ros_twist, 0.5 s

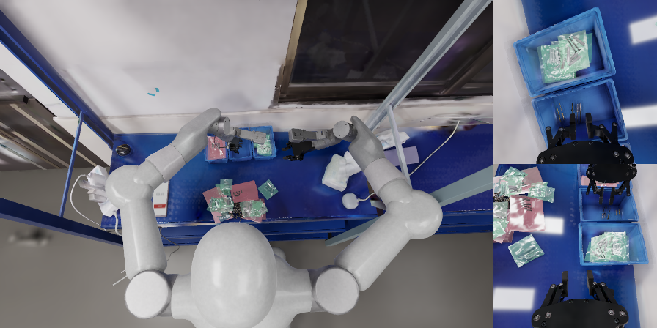R 489 -186 112, 2 71 -71, 99 7 10, 28. L 555 2 76, 18 -30 -94, -96 16 -24, 16. Camera 37 -11 1163, 36 -1 -93, -3 -100 0

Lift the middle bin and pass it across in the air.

right_twist: {linear: {x: 0.000, y: 0.000, z: 0.000}, angular: {x: 0.00, y: 0.00, z: 0.00}}
right_gripper: {position: 0.028}
left_twist: {linear: {x: -0.017, y: 0.076, z: 0.044}, angular: {x: -0.22, y: 0.00, z: 0.58}}
left_gripper: {position: 0.016}
